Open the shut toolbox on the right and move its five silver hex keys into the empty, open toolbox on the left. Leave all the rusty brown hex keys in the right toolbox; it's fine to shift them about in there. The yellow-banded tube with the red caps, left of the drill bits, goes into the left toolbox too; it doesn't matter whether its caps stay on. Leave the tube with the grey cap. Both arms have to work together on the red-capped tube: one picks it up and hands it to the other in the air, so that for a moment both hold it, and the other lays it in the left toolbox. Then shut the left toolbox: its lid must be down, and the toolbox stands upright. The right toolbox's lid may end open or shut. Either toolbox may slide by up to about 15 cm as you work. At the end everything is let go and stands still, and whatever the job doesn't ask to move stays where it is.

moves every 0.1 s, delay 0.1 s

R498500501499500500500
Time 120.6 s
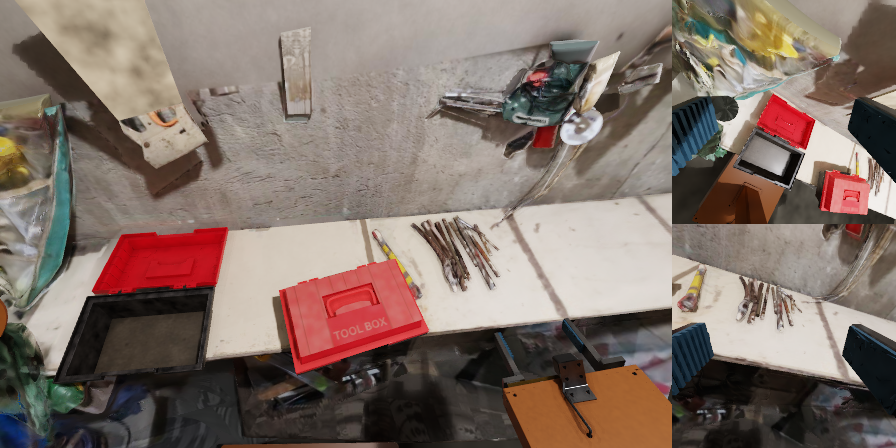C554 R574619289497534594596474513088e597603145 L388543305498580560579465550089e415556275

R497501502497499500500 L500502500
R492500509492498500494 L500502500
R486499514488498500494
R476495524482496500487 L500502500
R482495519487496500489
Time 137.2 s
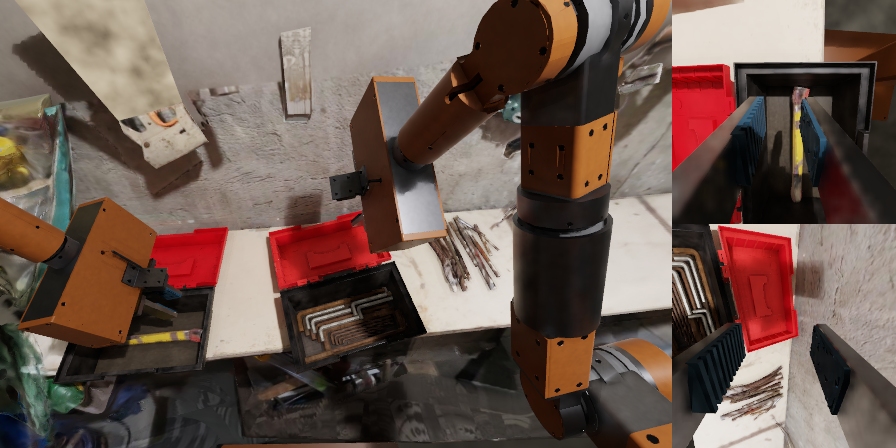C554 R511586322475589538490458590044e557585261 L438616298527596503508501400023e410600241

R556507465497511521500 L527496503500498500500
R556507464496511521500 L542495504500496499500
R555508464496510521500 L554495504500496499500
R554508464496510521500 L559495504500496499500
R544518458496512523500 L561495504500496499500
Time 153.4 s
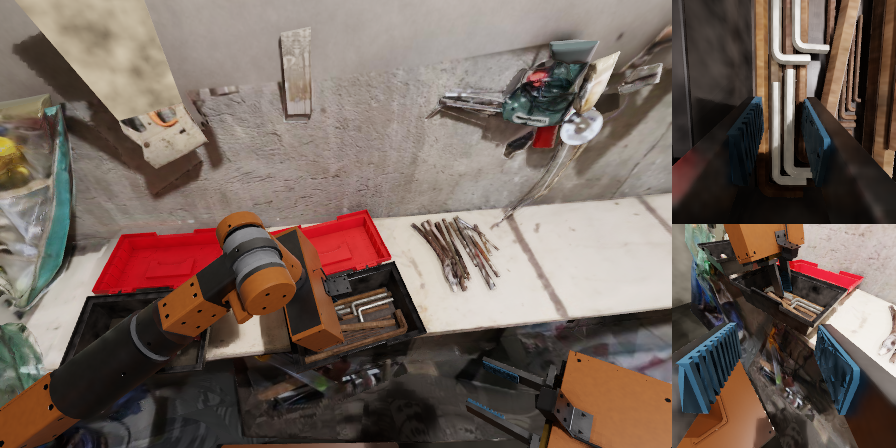C554 R546612270425543551556500583050e552616184 L499636303529595509528501404025e422591248

L500500500500500500475
L500500500499500500475
L500500500500500500486
L500499500500499500492
L500500500499500500492
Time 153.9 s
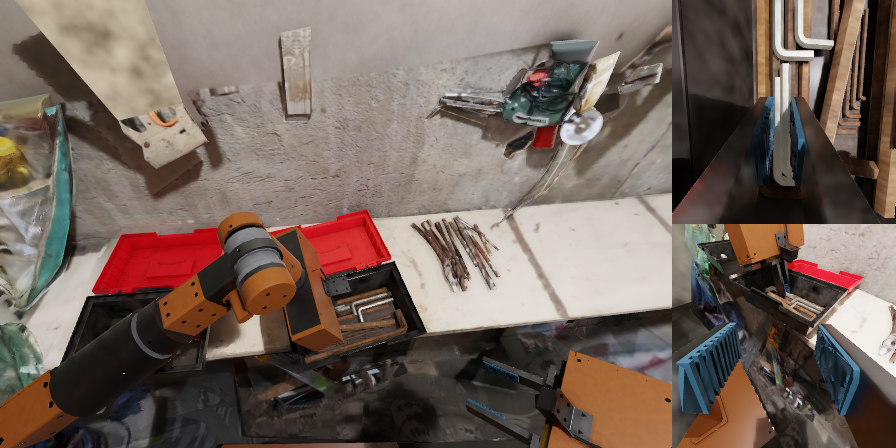C554 R546612270425543551556500583050e552616184 L499636304529595509529501404010e421591248

L500500501500500500492
hold
hold
L500492500
L500484500
L501469500
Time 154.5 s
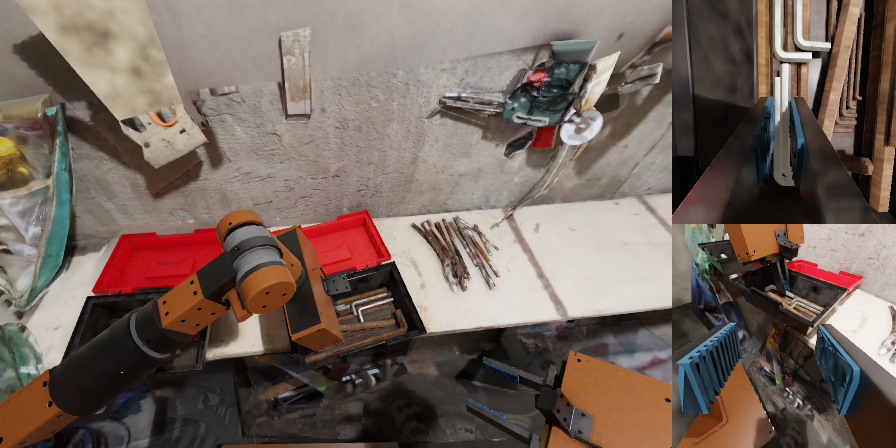C554 R546612270425543551556500583050e552616184 L499634304529595509529501404009e422590249

L500457501
L501464502
L501475502
L500488500e497494508
L500497500e496497505
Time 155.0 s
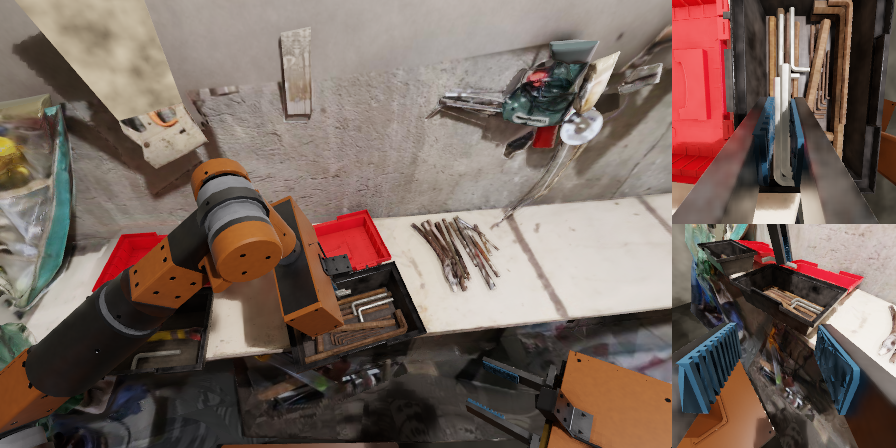C554 R546612270425543551556500583050e552616184 L499618303529595509529500404009e424585253

L499499501
hold
hold
L497500500
L494500499
L484500497500502500492
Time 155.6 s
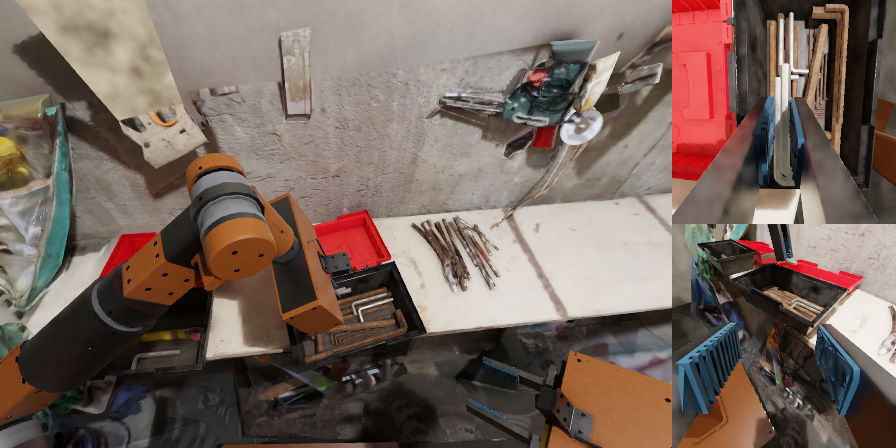C554 R546612270425543551556500583050e552616184 L498617303530595509529501404009e422585254

L475500494
L458501491500503500492
L444501488500505500492
L439502488500505500492
L439501487500505500492
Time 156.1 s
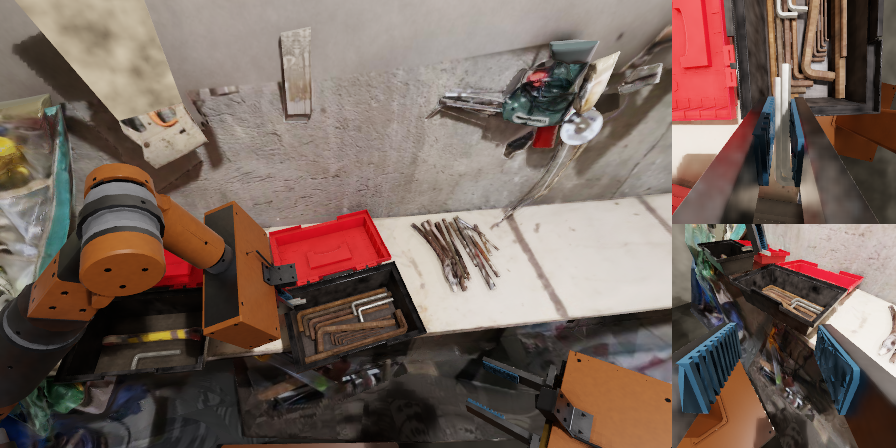C554 R546612270425543551556500583050e552616184 L478617298530595507522501402009e408592252

L438501487500505500492
L438501487500505500492
L438501487500504500492
L438501487501504500492
L449515489501504500492
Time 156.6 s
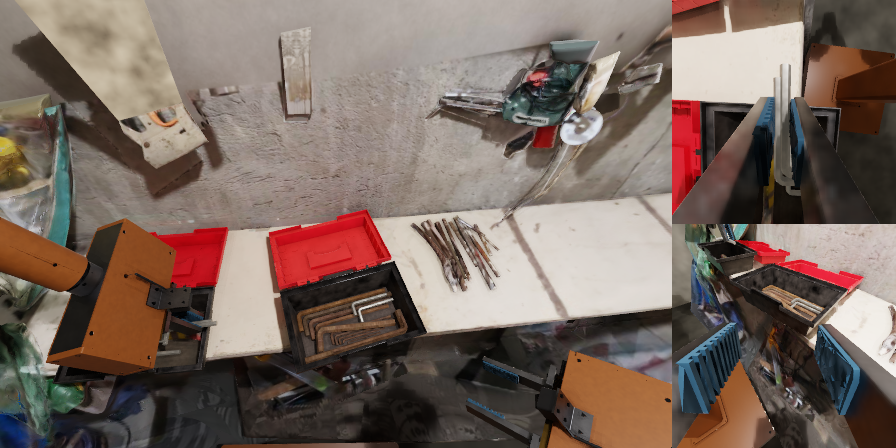C554 R546612270425543551556500583050e552616184 L444617290531595504512500401009e383600245

L459528492500503501492e467513471
L476534494e482513473
L494535498
L499528498
L499520498
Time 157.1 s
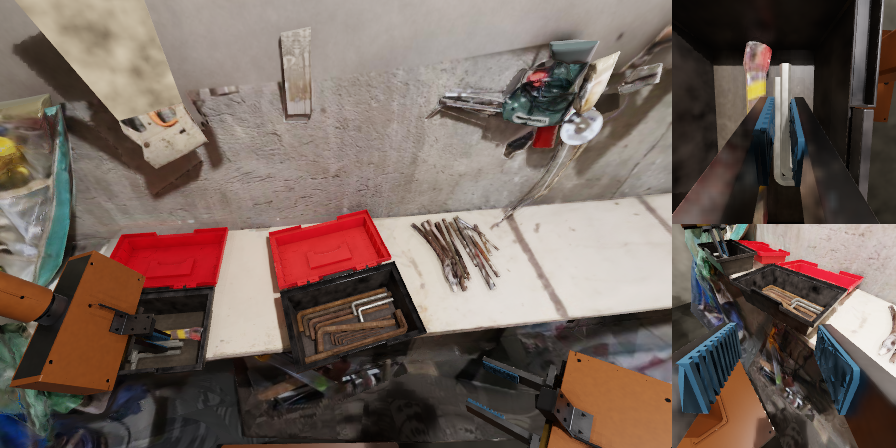C554 R546612270425543551556500583050e552616184 L430632287530595503509501400009e370605233

L500510499500500500514
L500503499500500500511
L500500500500500500505
hold
hold
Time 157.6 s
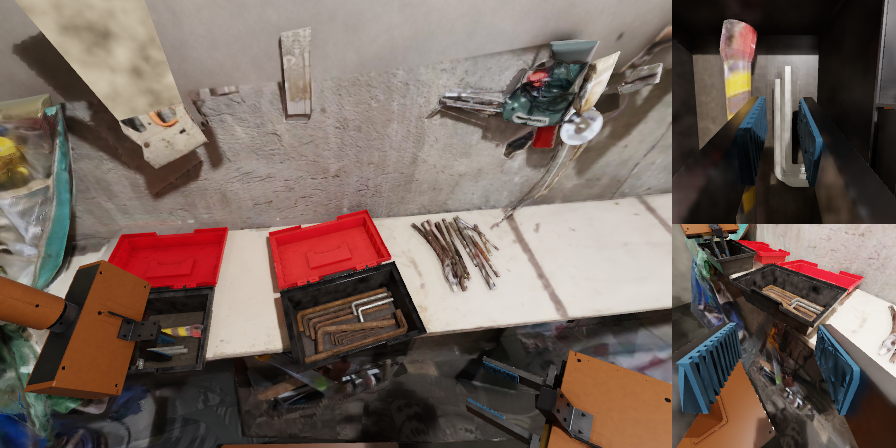C554 R546612270425543551556500583050e552616184 L430636287530595503509500400020e369606231

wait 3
L500491500
L500482500
L508465503
L516452505
L539469511501498499500
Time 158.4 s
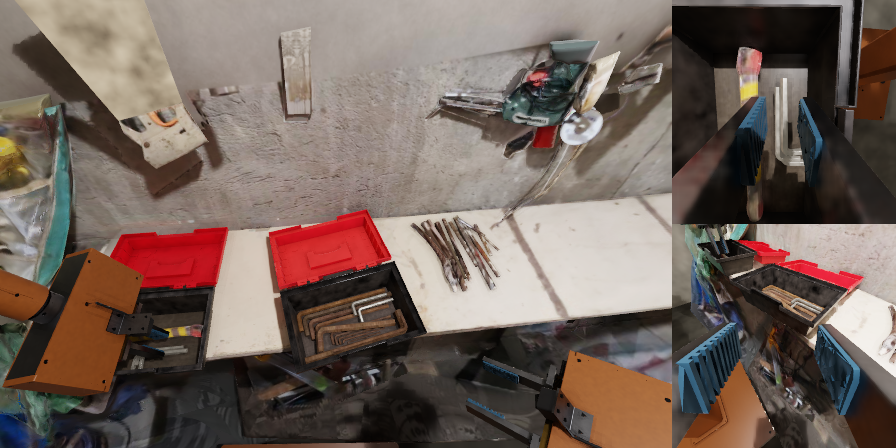C554 R546612270425543551556500583050e552616184 L432625287530595502509500400020e374604236

L559490515501496499500
L564498514500496500500
L564499514500496500500e554491511
L565499513499497499500e555489508
L565500513499497499500
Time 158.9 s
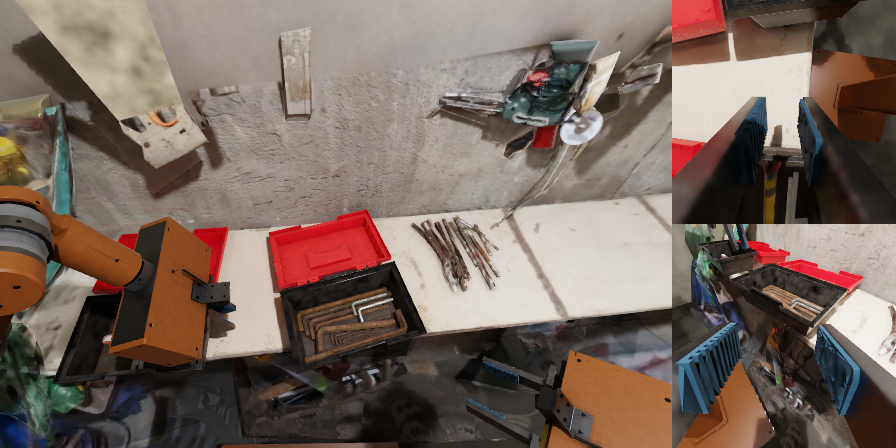C554 R546612270425543551556500583050e552616184 L462620295530595505516500401020e398598247

L564500514500496500505
L563499514500496500505
L563499514500496500500
L564500513500496500500
L558499512500497500500
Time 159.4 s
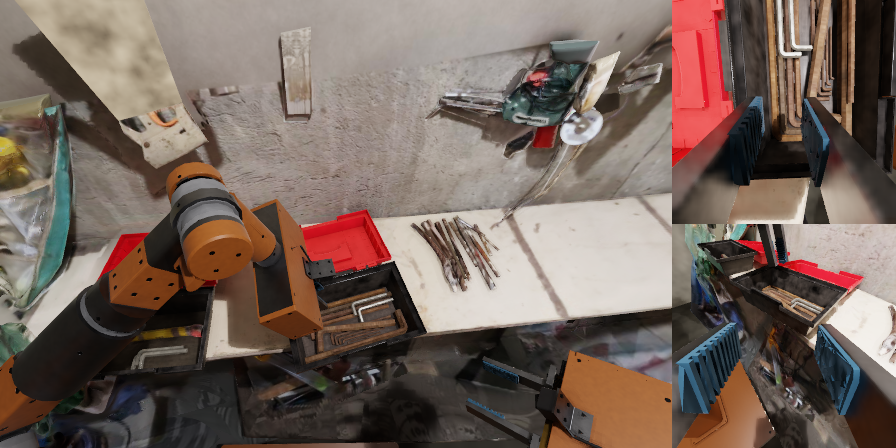C554 R546612270425543551556500583050e552616184 L497621304530595507524500403025e422587252

L552499511500497500500
L533498507
L516498503e503484511
L508500502e496488512
L505500502
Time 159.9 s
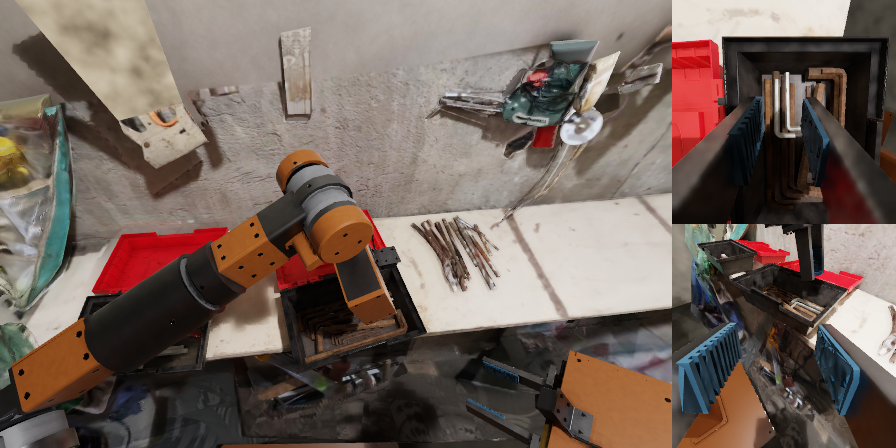C554 R546612270425543551556500583050e552616184 L516620308530595509528500404025e436575255

L503500502
hold
hold
hold
L500512498
L499524497500499500500
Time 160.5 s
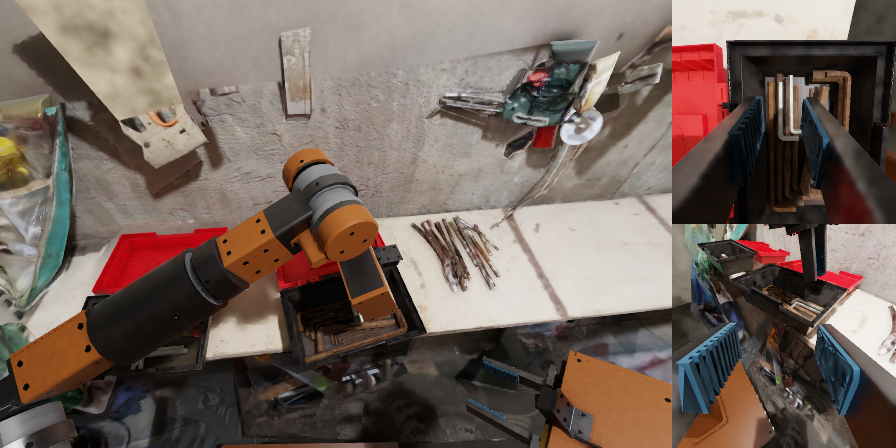C554 R546612270425543551556500583050e552616184 L517621309530595509528501404025e435574256

L499529497500499501505
L499531498500500501505
L499524499
L499516499
L500508499
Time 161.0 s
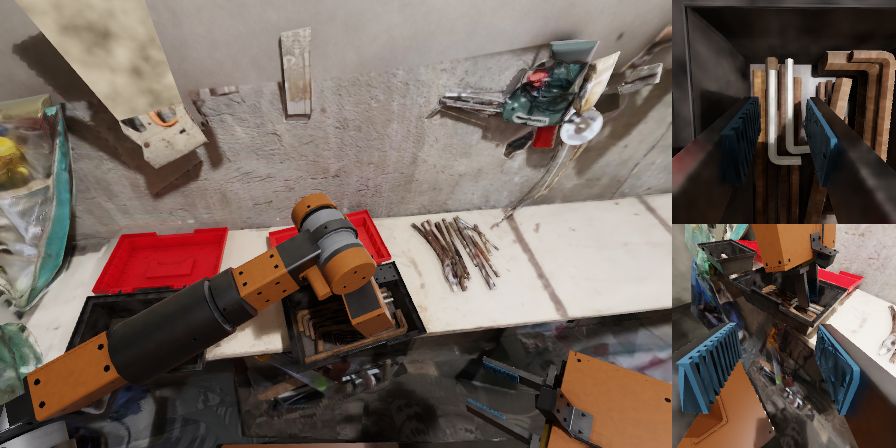C554 R546612270425543551556500583050e552616184 L517635308529595509529501404029e435578254

L500502500
L500500500500500500471
L500500500500500500471
L500500500500500500482
L499500500500500500492
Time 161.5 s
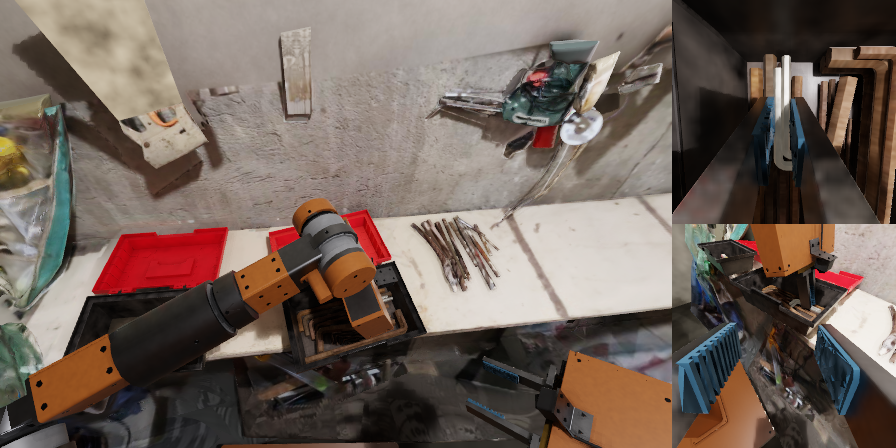C554 R546612270425543551556500583050e552616184 L517636308529595509529501404009e435578253

L500500500500500500492
L500500500500500500492
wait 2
L500494500
L500488500
L493480498500500500495
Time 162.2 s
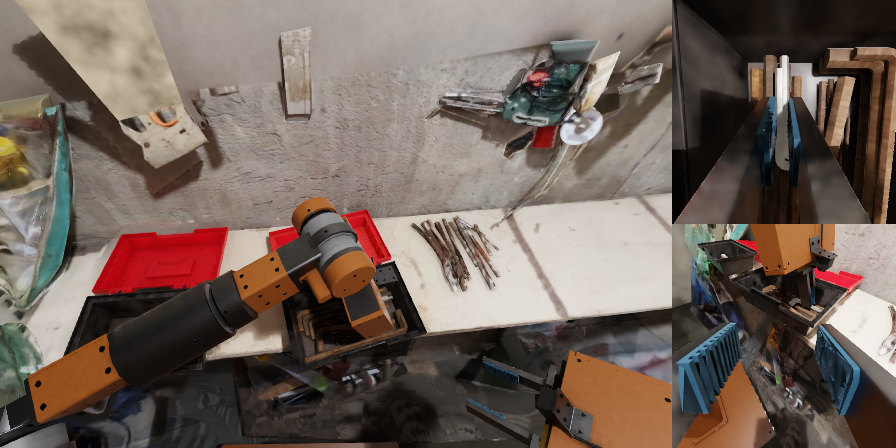C554 R546612270425543551556500583050e552616184 L517635308529595509528501404007e434578254

L485473496500500500495e485503507
L483470496500500499495e483503508
L480468496
L486477497
L492487499
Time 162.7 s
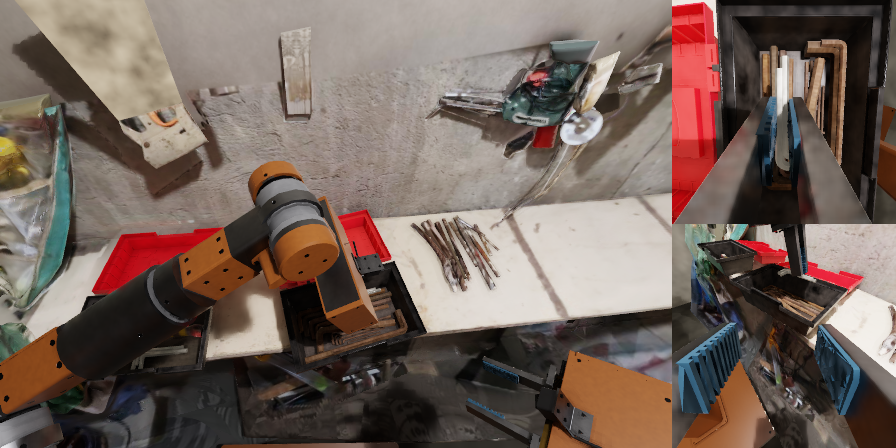C554 R546612270425543551556500583050e552616184 L509620305529595509528501404007e429579256

L496494500
hold
hold
hold
L497500499
L494500498
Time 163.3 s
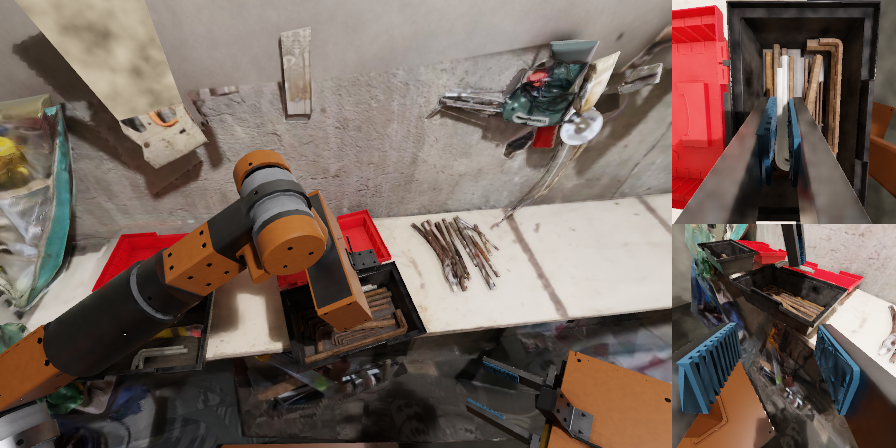C554 R546612270425543551556500583050e552616184 L508617305530595509528501404007e427579257

L487500497
L481500496500501500494
L465501493500503500494
L449501489500504500495
L442502488500504500494
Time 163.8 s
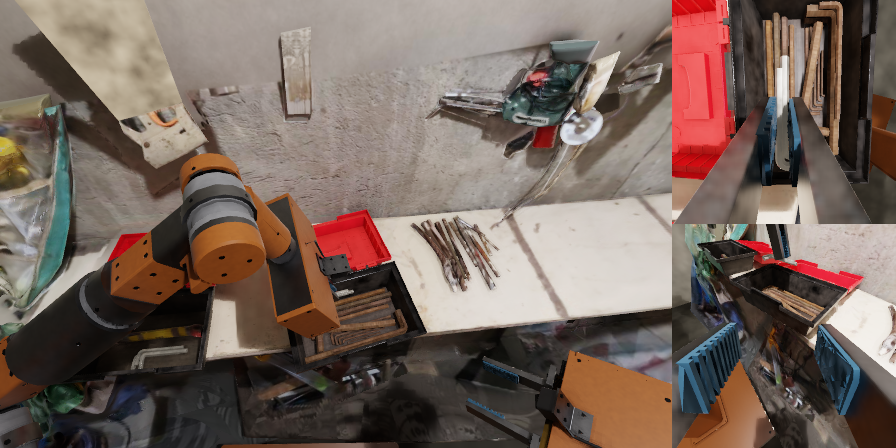C554 R546612270425543551556500583050e552616184 L495617302530595509525501403007e418585256

L440501488500504500494
L440501488500504500494e459520488
L440501488501504500495e460519485
L441501487500504500494
L439501487500504501494
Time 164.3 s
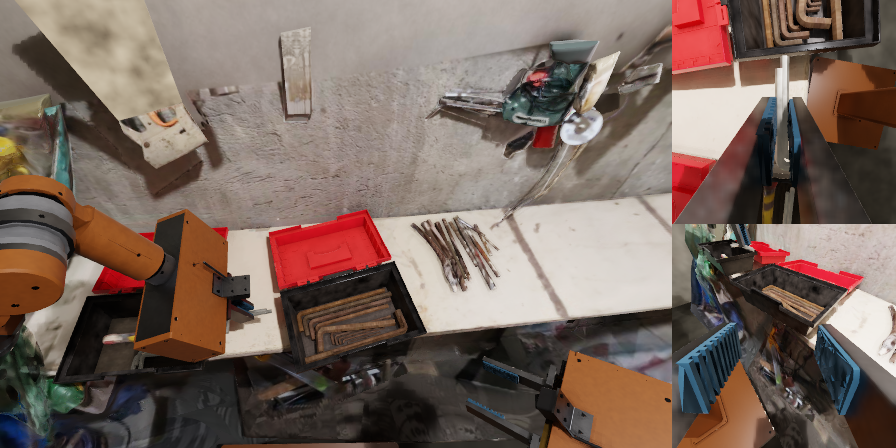C554 R546612270425543551556500583050e552616184 L463617294531595506517501401007e394595250

L439501488500503500494
L440501487500504500494
L450514490500503501494
L459527492500502500495
L476532495e480513472
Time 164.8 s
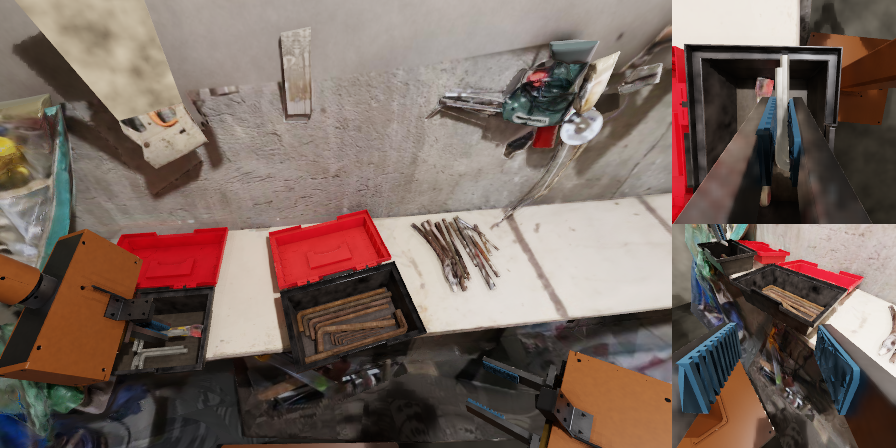C554 R546612270425543551556500583050e552616184 L434621287531595504510501400007e372600242

L493534498e496513477
L500527498
L500520498
L500510499500500501514
L499502499500500501511
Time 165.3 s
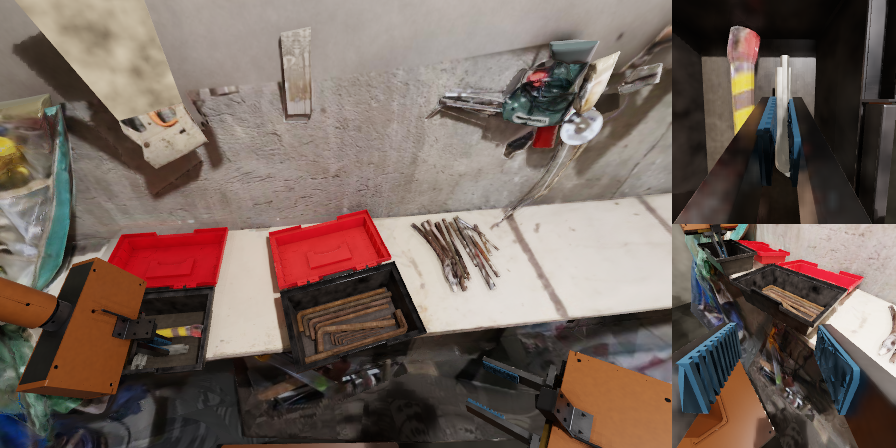C554 R546612270425543551556500583050e552616184 L430634287531595503509501400010e367605232

L500500500500500500505
hold
hold
hold
R497500499
R494501499
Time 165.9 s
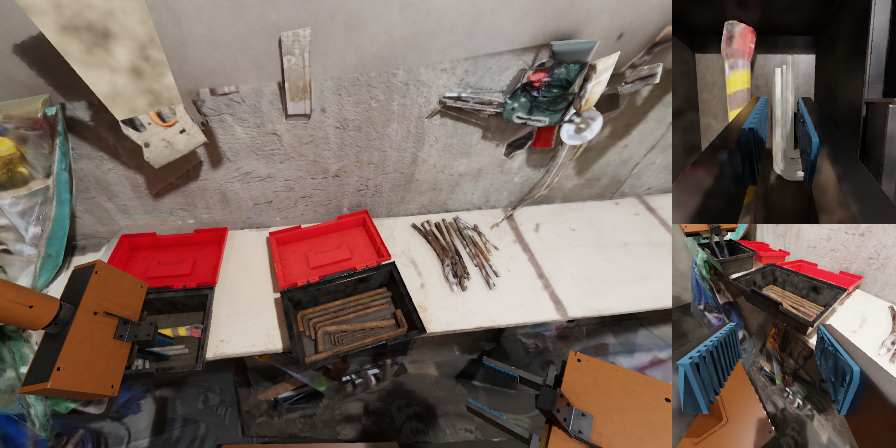C554 R546612270425542551556500583050e551615184 L430635286530595503509501400018e367605232

R485501499502499501500 L500491500
R476501498502498501500 L500482500
R457502496502497501491 L502469505501497500500
R442502495504495501491 L505458510501494500500
R435502493504494501489e462482470 L509471517502481500500
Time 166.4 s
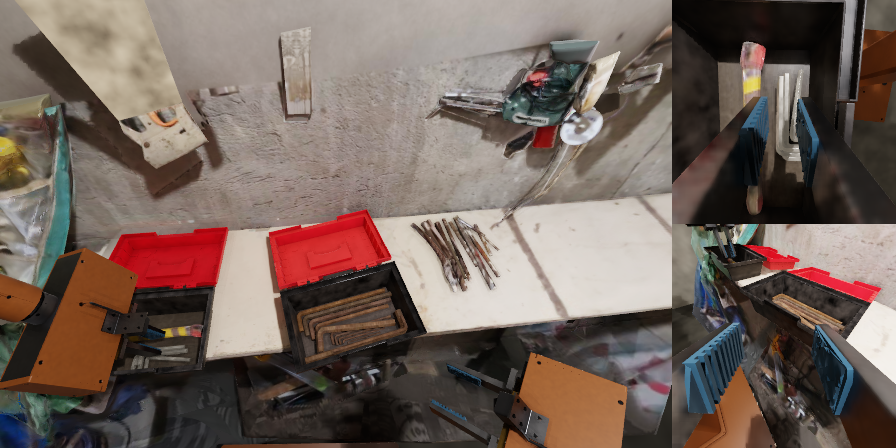C554 R531613269423540550553497585044e541612178 L430625287529595504512501401018e370603236

R433502493504495501492e467480468 L510487523504469501500
R432502492504495502489 L512496523503466501504
R433502492503494502491 L514499524503466501500
R432502492503494502489e484483473 L515499525503466502505
R433501493504495501491e494488473 L514499525503466502500e546500500
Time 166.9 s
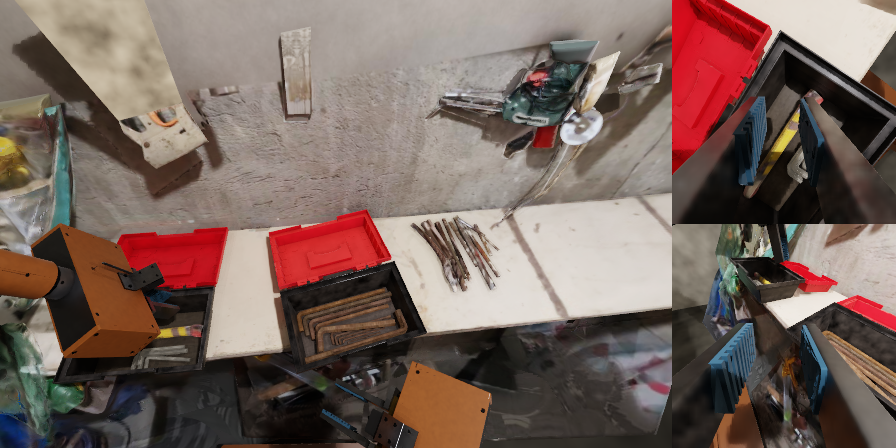C554 R496614266418534545545491589028e523601165 L435619301518595526567507426022e386603240

R434506492504494500488 L514498525503467501500e546497500
R433507494504494501491 L515499525503466501500
R435512499504494502494e504502496 L514500524503466501505
R437518503504494502500e515513504 L514500524503467501505
R444523505504494501500 L511508527502474501500
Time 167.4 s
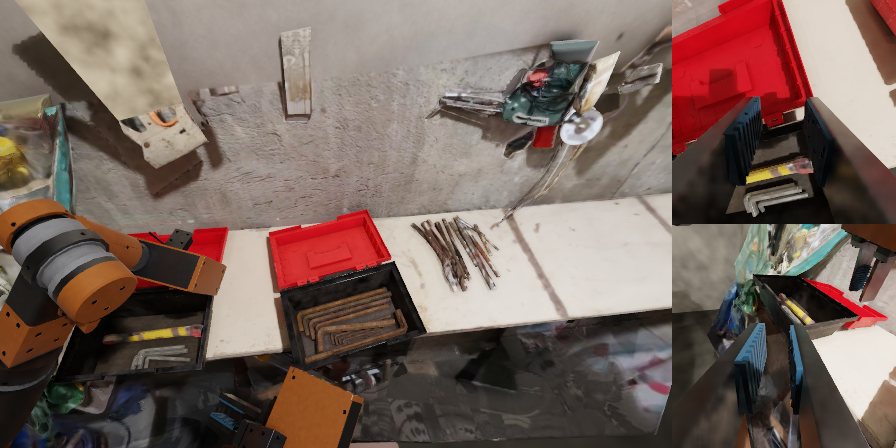C554 R460619264413529539536484592015e520597157 L441619314493593535598513484028e408601241

R451523507503495500500 L508515531502482501500
R468516505502497500500e510512515 L503515524501491501500
R483507503e517514510 L500513516
R494506501 L499507508
R499502500 L499502501
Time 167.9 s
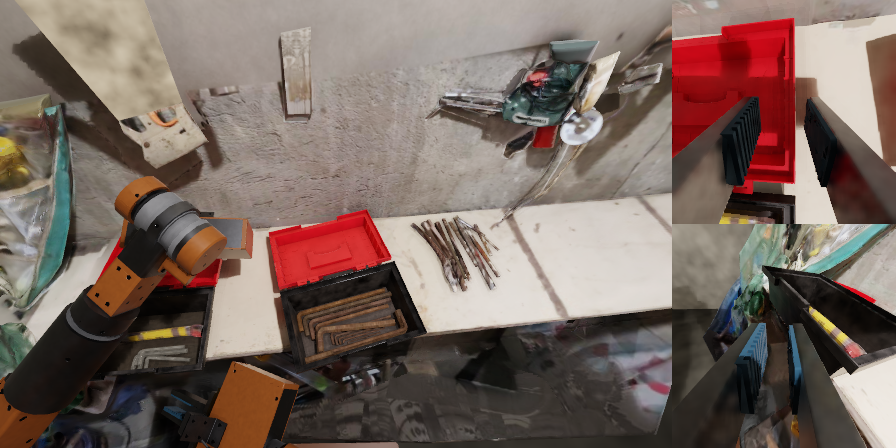C554 R442627267411527536531480593014e524602164 L444625327485592535599514507029e416595245

hold
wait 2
R499500506 L499504508
R497501513500499500500 L498509515
R497501516e510511520 L496514518
R497501516e512511519 L496517520
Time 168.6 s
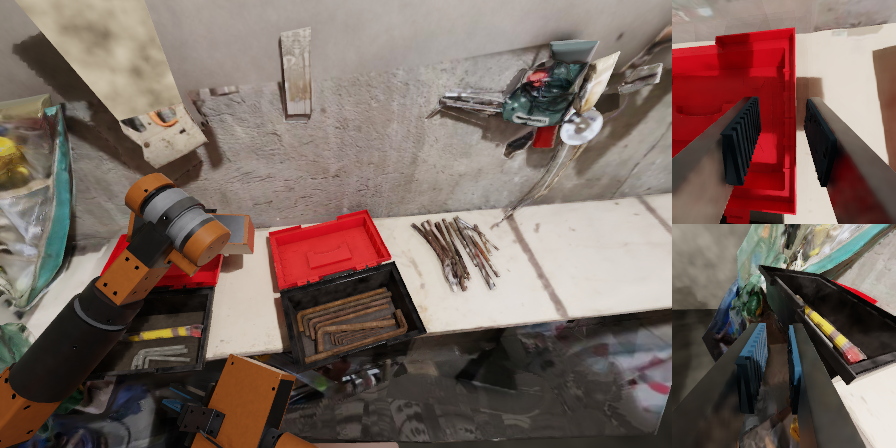C554 R441627270410527535530480593014e524603167 L443628331485592535599514506029e416595247

R498501508 L497517516
L499515511
L499514507
Re508505502 L499513504
Re508505502 L499507502500500500481
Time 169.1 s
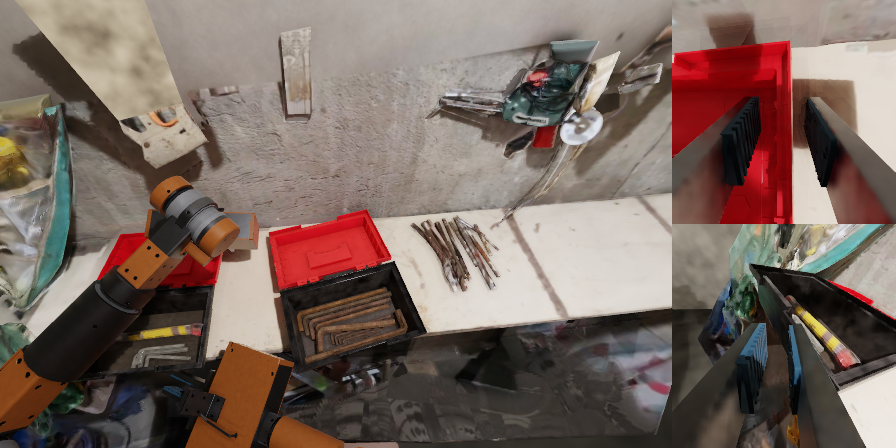C554 R440627274410527535530480593014e526606172 L442637338484592535599514506029e414593249

L500501500500500500481
L500500500500500500490
hold
hold
hold
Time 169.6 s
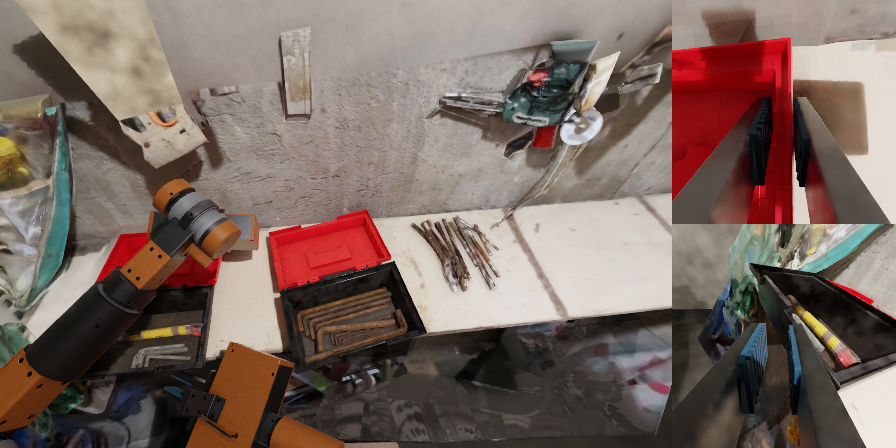C554 R440628273410527535530480593014e528607172 L442638338484592535599514507013e414593249

hold
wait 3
L500496502504500500500
L500491503509500501500
L499488503514501501500
L500485503517501501500
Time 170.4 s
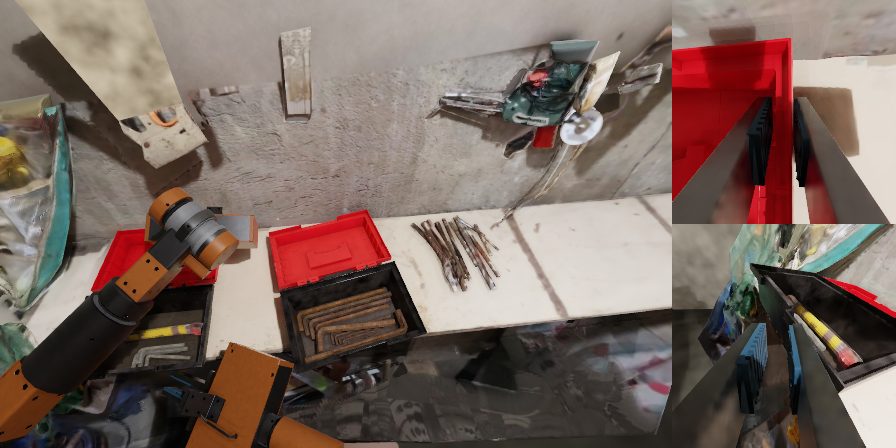C554 R440628273410527535530480593014e529607172 L442635340484588544599514509013e412596246

Re507504502 L500483501519500502500
Re508505502 L500481500521500502500
L500482498520501502500
L499482496520500502500
L500479490509498500500
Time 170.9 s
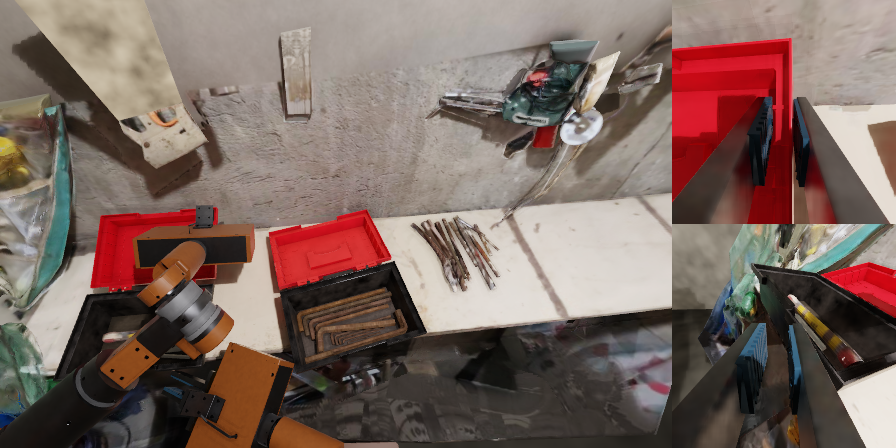C554 R440628273410527535530480593014e530608173 L441623341481564575598513514013e406605235

L501476485498497498500
L503472484497496496500
L504474481497496496500
Re506503502 L504477477497497495500
Re507504502 L504480475497498495500
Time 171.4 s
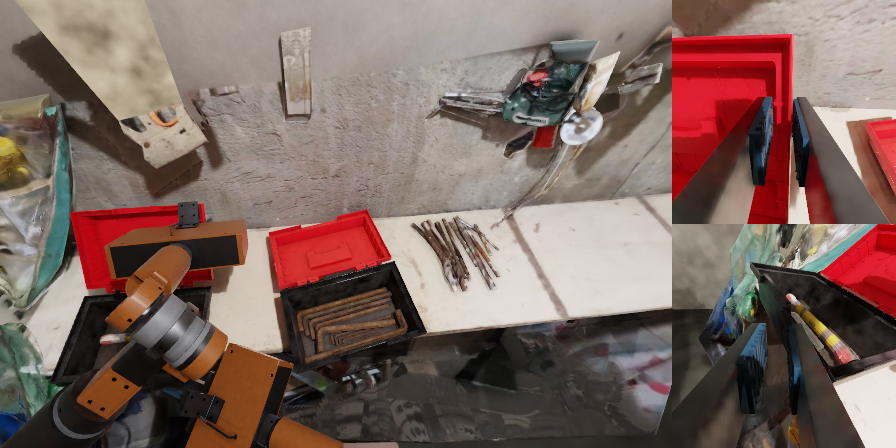C554 R440628273410527534530480593014e530608173 L442610332479565573598509519013e410606232

L505484473497498495500
L505487471497498494500e518502485
L504491469497499494500e516504481
L504496467497500494500
L504500468497501494500
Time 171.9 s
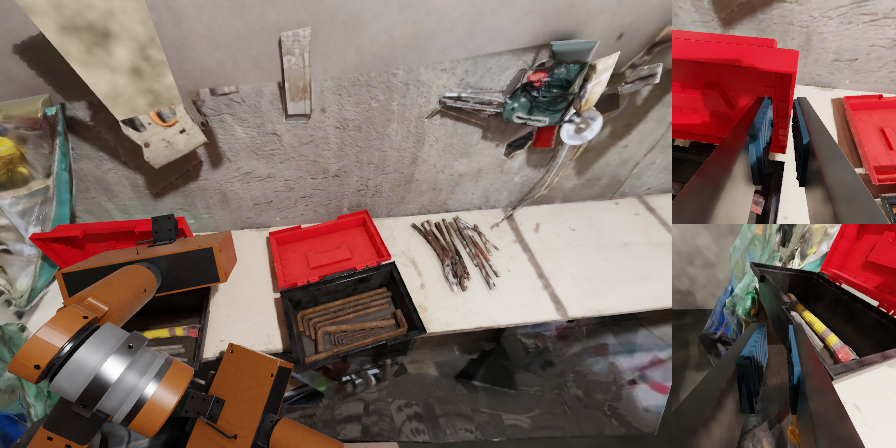C554 R440628273410527534530480593014e532609173 L444603316484570569598501522013e417607226

L504504468496501495500
R513499487 L503505475504500498500
R526498475 L502505483512500500500
R540495478 L501509484514501501500e482518453
R550490484 L501510485514500501500e484515448
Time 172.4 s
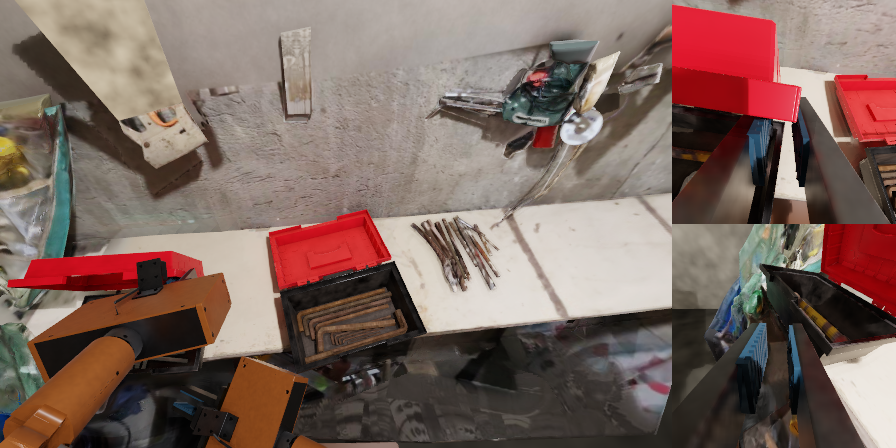C554 R448627267410527534530480593014e537610167 L446604303488565575598494521013e415612213

R556488492501500500505e540509490 L500509485504503501518
R556488497500500500505e542510496 L500506488496506502518
R557491498500500499519 L501507489502507505510e495504472
R558492500501500499517 L501512487507508507500e484507457
R553493500500500499521 L500517479501506504500
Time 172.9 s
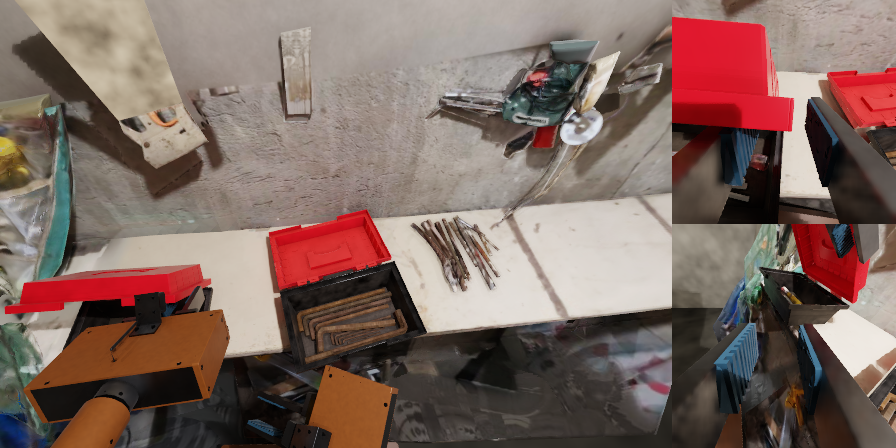C554 R478620264410526534529480594031e556613163 L446607297492556583599497512030e410617196

R550494501500500499513 L500514476496504501500
R532496501500500499508 L502512476493504500500e512497466
R516499501 L503513477491505500500e519495463
R505499500 L502516477489506499500
R502500500 L501516479489507499500
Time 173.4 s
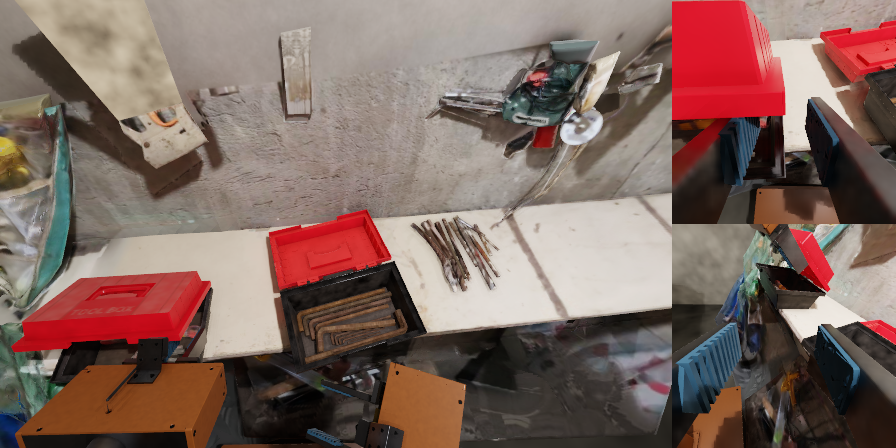C554 R495617264410527534529480594050e568614163 L448615285499564577600500501030e411617180

L501515481489506500500e516494483
L500514483489505501500e523492482
L500511485493503500500
L500507490497501500500
L500504488e510494480
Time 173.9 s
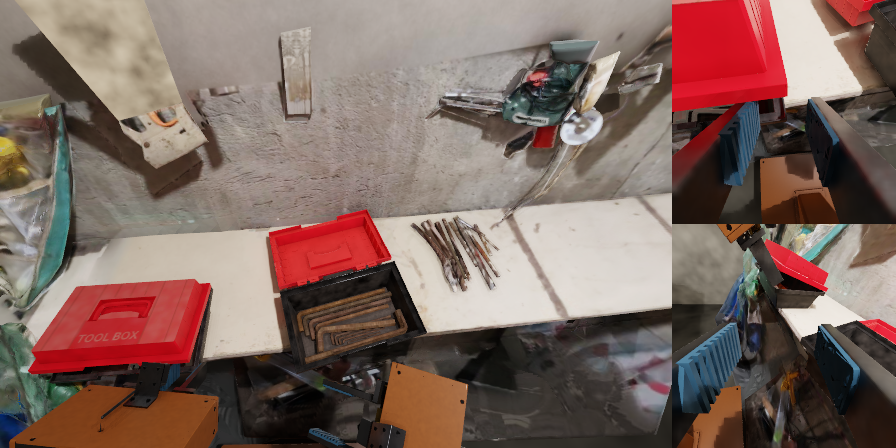C554 R495617264410527534529480594050e569614163 L448622276505576565600500492030e417614173

L501501486e512491473
L507498485
Re503500499 L506497492e514492485
Re503500499 L502499499e517490485
Re501500499 Le515490487
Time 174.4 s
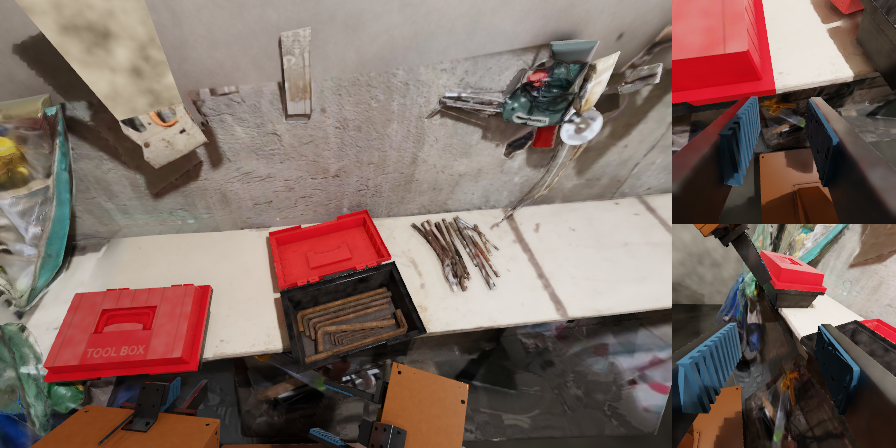C554 R496617264410527534529480594050e569614163 L450622271506576564600500491030e422611164

Re500500498 Le514491488
Re501500498 Le514490488
hold
hold
hold
